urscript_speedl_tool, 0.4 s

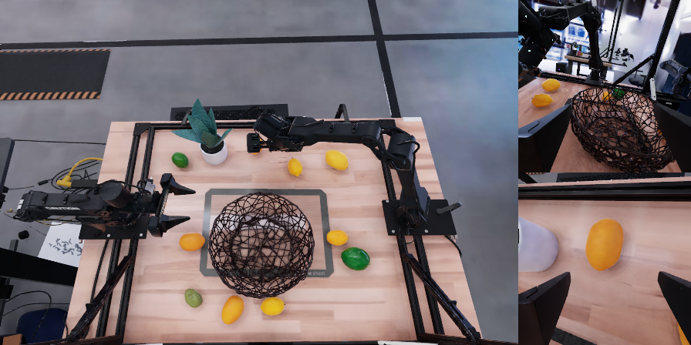R 19 913 526, -34 86 39, 94 29 18, 80. L -201 807 275, 100 -2 -5, -5 -21 -98, 80. Camera 1014, -1 91 42, 100 1 0

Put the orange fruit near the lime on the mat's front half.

speedl(in_tool([0.006, -0.010, 0.011, -0.02, 0.00, 0.00]), a=5) # right
rq_move(0) # right
speedl(in_tool([0.000, 0.000, 0.000, 0.00, 0.00, 0.00]), a=5) # left
rq_move(0) # left
